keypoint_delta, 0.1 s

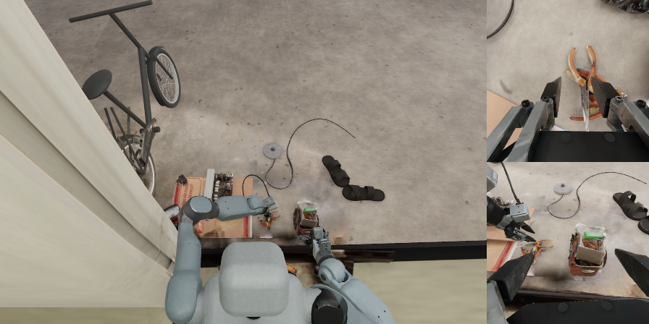R 294 1265 484, -9 57 82, 99 -1 11, 101. L 126 1468 662, 34 90 28, 36 16 -92, 39. Camera 1548, -2 82 57, 100 2 0

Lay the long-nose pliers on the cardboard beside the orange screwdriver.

R500500500 L507500491504500489497504497
